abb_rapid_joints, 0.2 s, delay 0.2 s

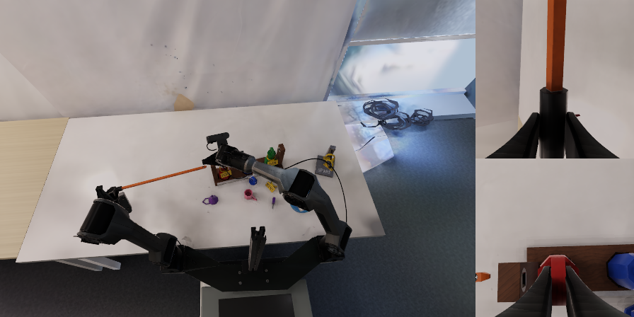R joints 57 123 -109 -23 60 54, 350 92 159, 48 11 -87, 19 -98 -2, 10. L joints 75 103 -34 86 -60 56, 250 536 119, 90 8 -43, -43 -10 -90, 20. Camera -183 39 1031, 52 -1 -86, -6 -100 -3
T_ROB_R: MoveAbsJ [57.3,123.0,-108.7,-22.5,59.9,53.9], vmax, fine, tool0;
T_ROB_R: g_MoveTo 9.6;
T_ROB_L: MoveAbsJ [74.7,103.3,-33.9,85.9,-59.6,56.3], vmax, fine, tool0;
T_ROB_L: g_MoveTo 20.3;

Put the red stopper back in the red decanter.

T_ROB_R: MoveAbsJ [57.5,123.2,-107.9,-23.1,59.3,54.3], vmax, fine, tool0;
T_ROB_R: g_MoveTo 4.5;
T_ROB_L: g_MoveTo 0.0;
